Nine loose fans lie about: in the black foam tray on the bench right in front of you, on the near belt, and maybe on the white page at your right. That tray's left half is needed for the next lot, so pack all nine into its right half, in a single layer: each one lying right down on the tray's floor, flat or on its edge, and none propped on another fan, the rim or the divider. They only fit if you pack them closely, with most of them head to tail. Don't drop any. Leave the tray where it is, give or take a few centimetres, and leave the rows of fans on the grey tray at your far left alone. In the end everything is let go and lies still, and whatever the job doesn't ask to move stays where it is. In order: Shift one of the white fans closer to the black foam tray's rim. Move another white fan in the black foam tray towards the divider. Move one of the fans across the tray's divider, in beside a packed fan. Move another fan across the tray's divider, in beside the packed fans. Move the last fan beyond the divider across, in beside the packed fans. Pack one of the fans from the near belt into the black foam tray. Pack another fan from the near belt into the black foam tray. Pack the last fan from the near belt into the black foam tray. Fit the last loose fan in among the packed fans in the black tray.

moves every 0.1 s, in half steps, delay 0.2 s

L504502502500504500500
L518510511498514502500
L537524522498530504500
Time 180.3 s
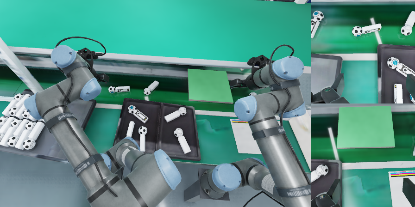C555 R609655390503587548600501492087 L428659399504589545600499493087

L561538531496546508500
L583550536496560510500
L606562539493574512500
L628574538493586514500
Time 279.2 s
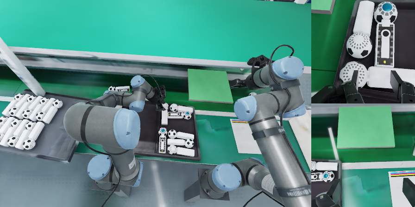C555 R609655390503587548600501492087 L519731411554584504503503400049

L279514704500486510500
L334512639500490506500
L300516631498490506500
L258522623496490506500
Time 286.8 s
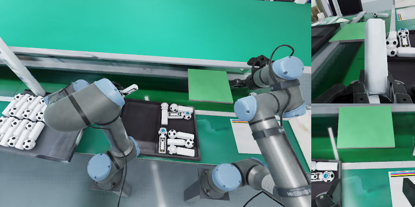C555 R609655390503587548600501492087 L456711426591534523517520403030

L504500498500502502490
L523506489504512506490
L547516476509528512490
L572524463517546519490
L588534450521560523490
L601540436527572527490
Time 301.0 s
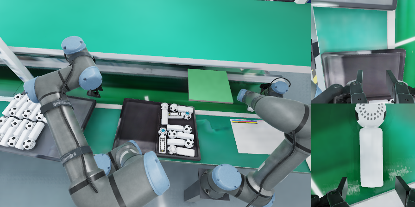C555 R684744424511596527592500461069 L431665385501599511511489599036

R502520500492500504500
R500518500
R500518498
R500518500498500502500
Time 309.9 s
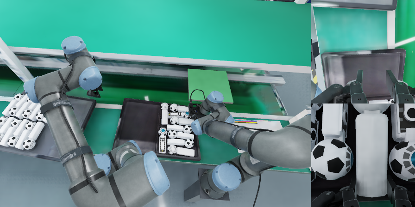C555 R567748388478598502506500600043 L431665385501599511511489599036

R500508498
R500506498
R500506500
R500506500
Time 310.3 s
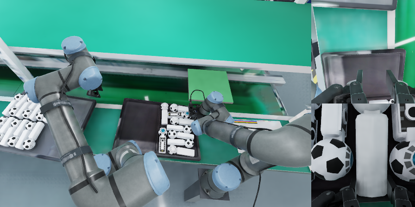C555 R567749388478598502506500600043 L431665385501599511511489599036

R500506500
R500506500
R500506500
R500506500
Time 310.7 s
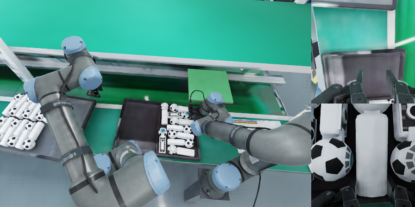C555 R567750388478598502506500600043 L431665385501599511511489599036

R500504498
hold
hold
hold
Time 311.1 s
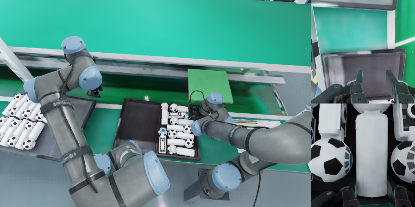C555 R567751388478598502506500600043 L431665385501599511511489599036

hold
R500500500500500500514
R500500500500500500506
R500500500500500500506
hold
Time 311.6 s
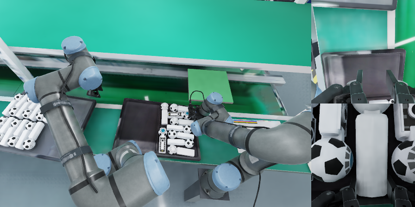C555 R567751387478598502506500600045 L431665385501599511511489599036

R500484500
R500470500
R500444502
R500430502
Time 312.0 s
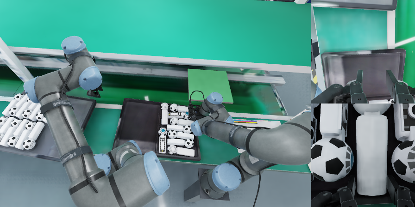C555 R567749387478598501506500600048 L431665385501599511511489599036

R498404498
R498392492
R495384488
R493384484
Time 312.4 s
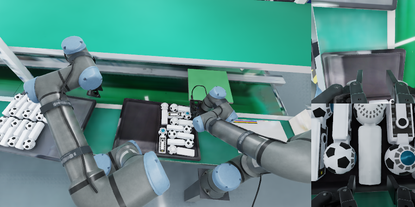C555 R567733387479598501506500600048 L431665385501599511511489599036

R491384480
R493384478
R493386476
R491386476
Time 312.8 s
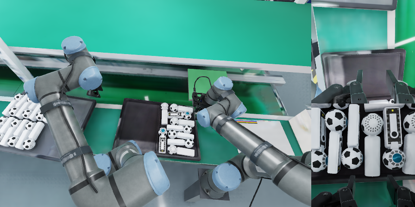C555 R566715384478598501506500600048 L431665385501599511511489599036

R491386474500500502500
R491386474
R495428482
R496468492
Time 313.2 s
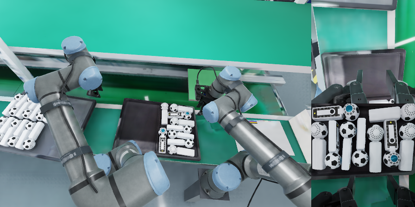C555 R564694379478598501506500600048 L431665385501599511511489599036

hold
hold
hold
hold
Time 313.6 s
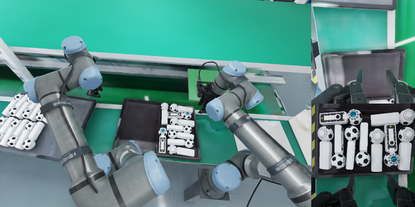C555 R564687378478597501506500600048 L431665385501599511511489599036

hold
hold
hold
hold
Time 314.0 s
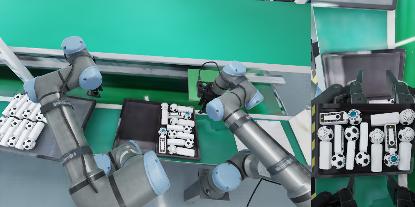C555 R564687378478597501506500600048 L431665385501599511511489599036

hold
hold
hold
hold
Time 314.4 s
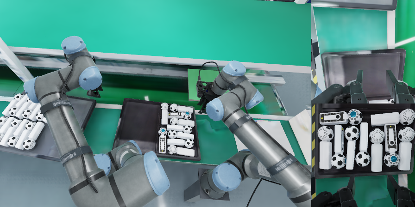C555 R564688378478597501506500600048 L431665385501599511511489599036

done
